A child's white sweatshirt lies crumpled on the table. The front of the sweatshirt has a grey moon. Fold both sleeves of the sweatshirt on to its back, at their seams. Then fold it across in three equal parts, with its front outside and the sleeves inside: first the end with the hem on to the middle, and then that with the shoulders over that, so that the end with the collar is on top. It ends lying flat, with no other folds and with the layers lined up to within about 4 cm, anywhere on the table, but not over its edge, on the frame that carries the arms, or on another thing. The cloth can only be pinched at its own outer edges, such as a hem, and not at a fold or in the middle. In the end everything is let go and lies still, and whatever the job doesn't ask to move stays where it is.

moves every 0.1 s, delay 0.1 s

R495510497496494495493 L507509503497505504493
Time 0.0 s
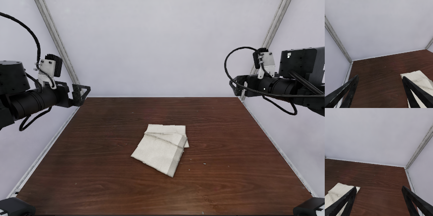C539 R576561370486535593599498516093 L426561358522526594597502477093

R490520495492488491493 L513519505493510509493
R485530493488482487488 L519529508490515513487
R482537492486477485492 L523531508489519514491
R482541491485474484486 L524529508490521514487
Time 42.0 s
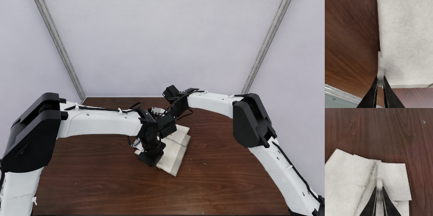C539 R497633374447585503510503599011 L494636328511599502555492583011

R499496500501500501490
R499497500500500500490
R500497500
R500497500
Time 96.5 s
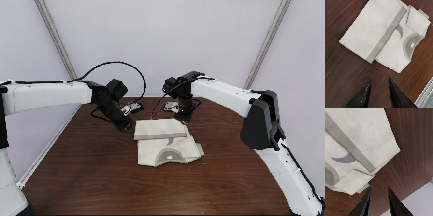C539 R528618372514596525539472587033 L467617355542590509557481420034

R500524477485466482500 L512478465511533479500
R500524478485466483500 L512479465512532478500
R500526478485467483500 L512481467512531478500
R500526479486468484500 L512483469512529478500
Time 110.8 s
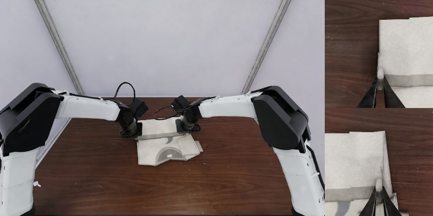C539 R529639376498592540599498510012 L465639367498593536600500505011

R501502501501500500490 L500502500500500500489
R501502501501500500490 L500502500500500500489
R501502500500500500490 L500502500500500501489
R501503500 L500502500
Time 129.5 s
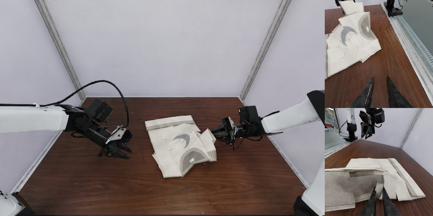C539 R551619354403522505500477597011 L471615325574565482478498403026

R500495504
R500498504
R500501502
R500503501
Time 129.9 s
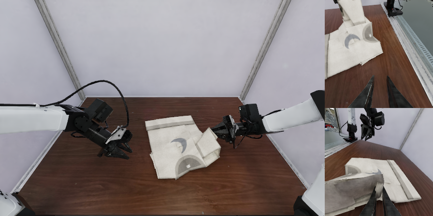C539 R551616354402521505500474597011 L471615325574565482478498403026

R500503500
R501503500
R501503500
R501503500
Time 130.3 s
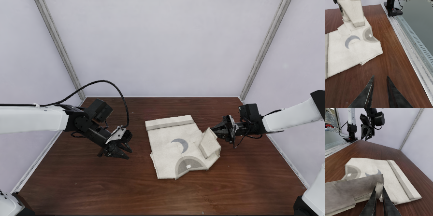C539 R551616354402521505500474597011 L471615325574565482478498403026

R501503501
R501503501
R501502501
R501502501
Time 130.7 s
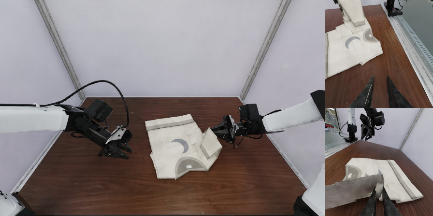C539 R551616354402521505500475597011 L471615325574565482478498403026

R501502501
R500502501
hold
hold
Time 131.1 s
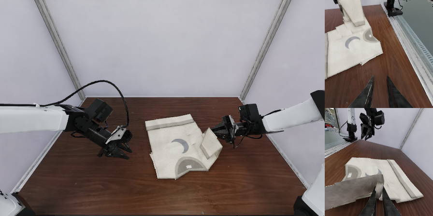C539 R551617354403522505500475597011 L471615325574565482478498403026

hold
hold
hold
R494507500501500504490
R488514500500500507490
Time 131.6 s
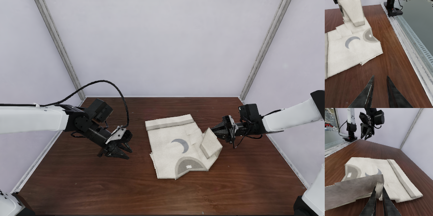C539 R551617355403522506500474597011 L471615325574565482478498403026

R483523497499500510490
R480528493497499512490
R488516495499499511509
R496502497502499510500
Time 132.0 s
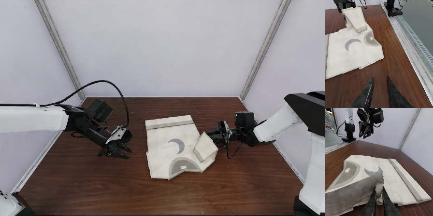C539 R546625355401516507503477597011 L471615325574565482478498403026

R506492497504500507514
R512491495503501505500
R518496493500502503509
R523501493498504502500
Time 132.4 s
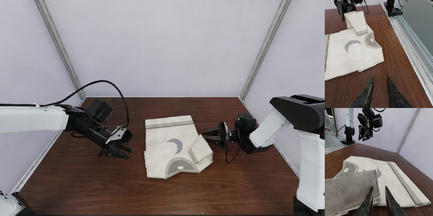C539 R546624356401509508505473596024 L471615325574565482478498403026

R524501492497506499508
R523499492497507497508
R522492491497510490507
R522485493497513483500
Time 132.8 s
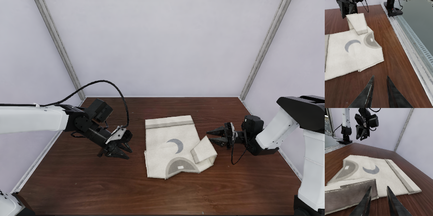C539 R553624356401510514511474596031 L471615325574565482478498403026

R520486493494514477500
R519493491490514474500
R517504490484514472500
R517506491483514471500
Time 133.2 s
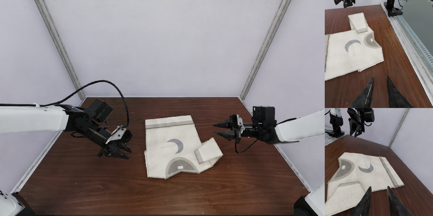C539 R558612356407525527518466592032 L471615325574565482478498403026

R513504489483511470500
R510501487484508469500
R506500486484505469500
R506500484484503468500
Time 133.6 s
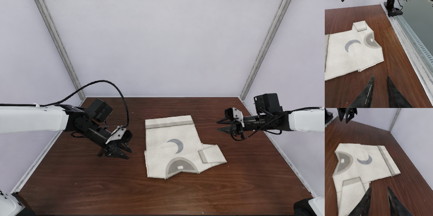C539 R560608357420551533519469593032 L471615325574565482478498403026

R507500482484503468500
R508498481485503467500
R510502483488502475500
R512506486491502483500
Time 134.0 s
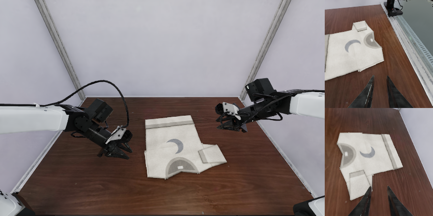C539 R559604355438573528511473596032 L471615325574565482478498403026

R513512489493502490500
R510512492494502494500
R506508496497501497500
R505506497498501498500
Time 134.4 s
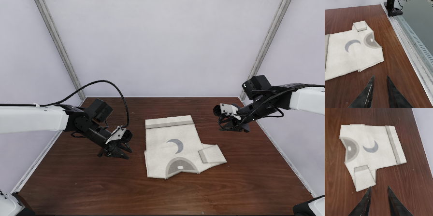C539 R560605352446580525510477597032 L471615325574565482478498403026

R503505498
R503504498
R502503499
R501503499
